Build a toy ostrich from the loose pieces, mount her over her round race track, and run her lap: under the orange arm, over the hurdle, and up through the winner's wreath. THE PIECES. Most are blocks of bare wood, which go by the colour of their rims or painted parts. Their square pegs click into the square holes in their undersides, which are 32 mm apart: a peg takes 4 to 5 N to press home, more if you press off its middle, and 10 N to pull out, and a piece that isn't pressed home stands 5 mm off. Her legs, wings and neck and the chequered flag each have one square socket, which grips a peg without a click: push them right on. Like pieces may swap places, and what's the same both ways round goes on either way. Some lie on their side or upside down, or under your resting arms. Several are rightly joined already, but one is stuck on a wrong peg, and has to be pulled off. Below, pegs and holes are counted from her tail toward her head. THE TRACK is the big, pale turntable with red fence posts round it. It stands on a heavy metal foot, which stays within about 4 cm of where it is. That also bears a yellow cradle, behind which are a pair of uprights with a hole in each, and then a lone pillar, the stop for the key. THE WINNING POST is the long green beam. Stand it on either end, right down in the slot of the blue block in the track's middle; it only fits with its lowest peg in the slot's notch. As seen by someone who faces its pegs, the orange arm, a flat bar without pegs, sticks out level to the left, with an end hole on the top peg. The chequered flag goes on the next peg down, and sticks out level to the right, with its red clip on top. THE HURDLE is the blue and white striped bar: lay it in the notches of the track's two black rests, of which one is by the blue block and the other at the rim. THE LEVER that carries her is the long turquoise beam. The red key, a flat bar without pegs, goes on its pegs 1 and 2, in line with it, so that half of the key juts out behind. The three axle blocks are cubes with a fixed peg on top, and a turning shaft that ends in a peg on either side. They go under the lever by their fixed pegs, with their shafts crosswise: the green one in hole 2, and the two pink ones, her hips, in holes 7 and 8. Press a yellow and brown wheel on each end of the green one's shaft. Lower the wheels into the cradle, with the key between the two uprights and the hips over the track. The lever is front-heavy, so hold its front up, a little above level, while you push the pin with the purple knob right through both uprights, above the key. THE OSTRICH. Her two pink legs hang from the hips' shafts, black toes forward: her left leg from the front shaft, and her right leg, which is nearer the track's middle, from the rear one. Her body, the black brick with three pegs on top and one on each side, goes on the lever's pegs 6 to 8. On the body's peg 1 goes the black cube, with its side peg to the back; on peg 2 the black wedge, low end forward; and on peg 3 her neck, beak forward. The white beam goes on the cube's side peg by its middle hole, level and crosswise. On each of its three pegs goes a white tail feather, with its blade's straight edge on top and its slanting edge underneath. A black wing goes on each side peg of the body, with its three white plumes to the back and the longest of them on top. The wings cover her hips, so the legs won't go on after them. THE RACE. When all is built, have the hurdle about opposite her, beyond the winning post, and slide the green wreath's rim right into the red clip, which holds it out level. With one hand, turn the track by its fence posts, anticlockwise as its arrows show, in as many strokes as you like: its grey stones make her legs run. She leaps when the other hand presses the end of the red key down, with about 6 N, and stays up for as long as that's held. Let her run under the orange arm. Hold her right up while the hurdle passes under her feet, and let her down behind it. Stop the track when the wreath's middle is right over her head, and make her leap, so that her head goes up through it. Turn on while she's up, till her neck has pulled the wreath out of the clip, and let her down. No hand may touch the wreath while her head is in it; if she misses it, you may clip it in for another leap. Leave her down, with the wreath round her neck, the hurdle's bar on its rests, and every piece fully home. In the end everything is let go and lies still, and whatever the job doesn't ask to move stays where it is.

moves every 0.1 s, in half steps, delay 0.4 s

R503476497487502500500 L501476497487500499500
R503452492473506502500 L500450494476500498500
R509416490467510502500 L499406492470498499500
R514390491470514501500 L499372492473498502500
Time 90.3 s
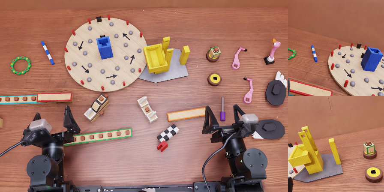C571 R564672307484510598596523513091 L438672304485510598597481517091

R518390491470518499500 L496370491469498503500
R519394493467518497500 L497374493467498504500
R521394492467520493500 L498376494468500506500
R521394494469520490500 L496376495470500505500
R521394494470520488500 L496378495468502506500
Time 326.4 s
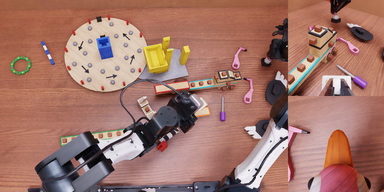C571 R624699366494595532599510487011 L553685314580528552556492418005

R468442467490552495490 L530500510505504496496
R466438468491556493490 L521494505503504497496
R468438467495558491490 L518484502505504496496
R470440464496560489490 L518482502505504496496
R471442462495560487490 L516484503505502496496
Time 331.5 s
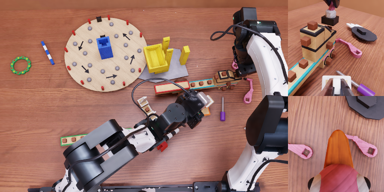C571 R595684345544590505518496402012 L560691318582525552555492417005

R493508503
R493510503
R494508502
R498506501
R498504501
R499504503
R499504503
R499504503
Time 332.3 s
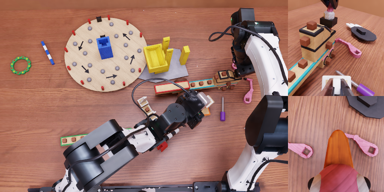C571 R594685345544589505518496402012 L560691318582525552555492417005

R499504503
R499504503
R499504503
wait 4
R500524500494500500490
R499542498489500500490
R499546498487500500490
R500546494487500500490
R500538494487500500490
R502540493487500500490
R500540494488500502490
R499546492486500503490
R496550491485500506490
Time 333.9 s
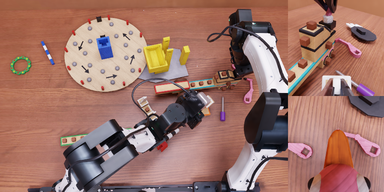C571 R594687346545589504518495402012 L560691318582526552555492417005

R493558488483500506490
R492564484482500509490
R492566484480500510490
R496552489485500506490
R502540493488500502490
R502540493488500502490
R502540493488500502490
R502542493488500502490
R502540493488500502490
R502540493488500502490
R502540493488500502490
R502540493488500502490
R502540493488500502490
R502540493488500502490
R502540493488500502490
R502540493488500502490
R502540493488500502490
R502540493488500502490
R500500500500500500490
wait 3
R497520493499502503490
R496540484499504503490
R491562476492504507490
R486584469483504511490
R481596467476504515490
R476592460473502519490
R478590459473502519490
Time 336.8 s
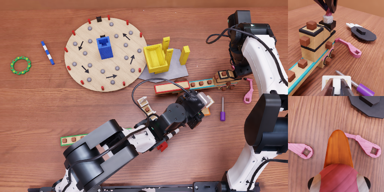C571 R594687345547588507519497402012 L560691318582526552555492417005

R480588463475502518490
R487570471480504514490
R492552479484504508490
R496524491494504507490
R502498499501504504490
hold
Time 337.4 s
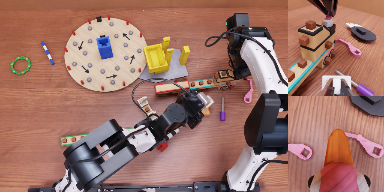C571 R593689345547588507518498402011 L560691318582526552555492417005

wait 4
R496502500
R496502500
hold
R496502500
hold
hold
R496502501
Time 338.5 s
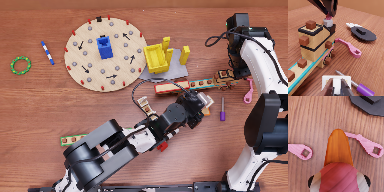C571 R593689345547588507517498402011 L560691318582526552555492417005

hold
R496502501501500504523
R496502501501500504523
R498500501501500502517
hold
R504498499
R506498500
R506498498
R506496498
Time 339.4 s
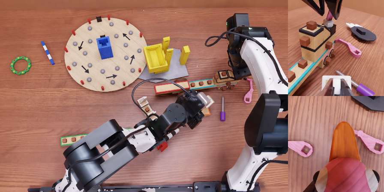C571 R592690345544589507517499401033 L560691318582526552555492417005

R506498498
R506498500
R506498500
R506496500
R506498500
R506496500
R506496500
R506498500
R506496500
R506496500
R506498500
R495474498499498496528 L472494500501498508496
R482452496499498496528 L444488498500498517496
R477426502506490498513 L419480496500500523496
R472410511513482500500 L415464500502502523496
R474408505511480502500 L424470503503502520496
R471420496514470503500 L425482498502504523496
R467440487516462503500 L417492495497506527496
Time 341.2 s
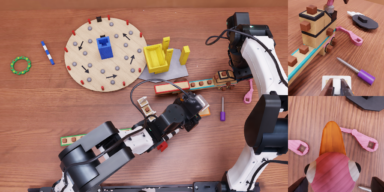C571 R591686344544590505516497401061 L554694315578537550555495417006

R467462476509460501500 L421490495498506522496
R456486463504458499500 L425482498499506520496
R447502460504456499500 L421490494495506521496
R443504457504458499500 L421492495495506521496
R441504456506458498500 L420488498494506519496
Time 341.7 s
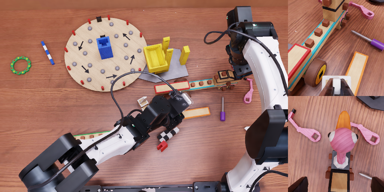C571 R585677342539591516530503405061 L537692315570554547555501417005

R438508455507456497500 L418488499492506518496
R443508457506460498500 L431480505494504513496
R446508458506460498500 L448496509497504508496
R445510461507458497500 L459516509495504504496
R447510462506460498500 L463528505493502505496
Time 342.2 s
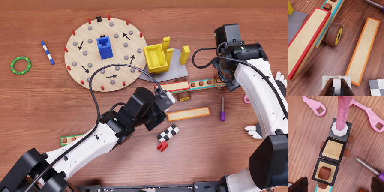C571 R574681335533590527552507415061 L519694312558571539553502415005

R444512459506458498500 L478534504494502502496
R441516456507456497500 L493540505494504500496
R451512461507462497500 L497536503495502498496
R451512461507460497500 L496526501
R445514461507456497500 L493516498
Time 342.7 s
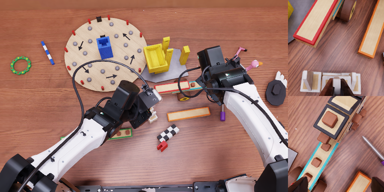C571 R561687326523590537572510432061 L510696314555576536553502415005

R455510466507462495500 L493514498
R452512464507460497500 L491514499
R445516463510456498500 L491514499
R455512466507462497500 L491514499
R454514464507460497500 L491514499
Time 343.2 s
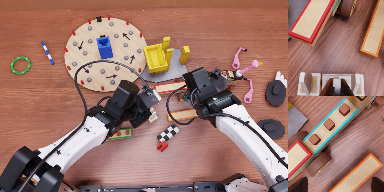C571 R551692319513589544586512450061 L511698314556575535552501415005

R451516465510460498500 L491514499
R458512467507464497500 L493512498
R463512469506466498500 L497508497
R467508474508468499500
R467506474508470499500
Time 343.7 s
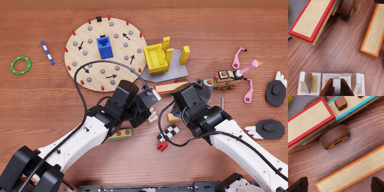C571 R540696313501587550595515472061 L510699314556576534552500415005

R472504476507474497500
R481500484507480497500
R483496489508482499500
R483492494509484501500
R481490494509484501500
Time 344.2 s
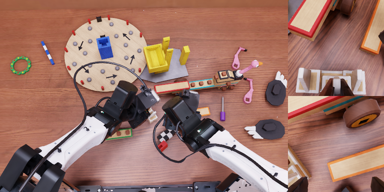C571 R533700308492586550598515489061 L510700314556576534552499415005

R483492494509484501500
R483492494509484501500
R485492493507486502500
R489492493506488500500
R493492494506490500500
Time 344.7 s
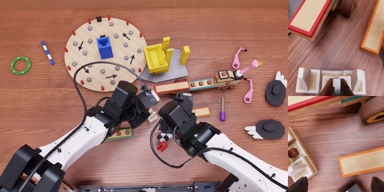C571 R529700307488585552599516497061 L510700314556576534552500415005

R496492495506492500500
R499492496506494500500
R499492498506494500500
R499490498506494500500
R499490498506494500500
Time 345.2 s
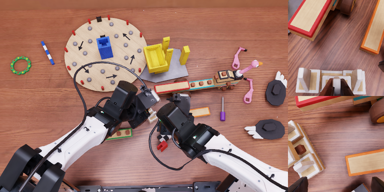C571 R527700306486584552599517500061 L510700314556576534552500415005

R499490498506494500500
R499490498506494500500
R499492498506494500500
R497494499504494499500
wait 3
L501504504
L503508507
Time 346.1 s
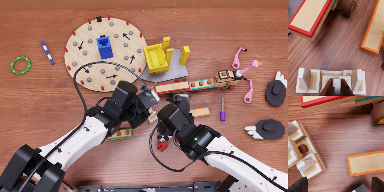C571 R527699306484583553598517502061 L510700314556576534552500415005

L502512512
L502512512
L505508513504500499496
L507504512
L505502507
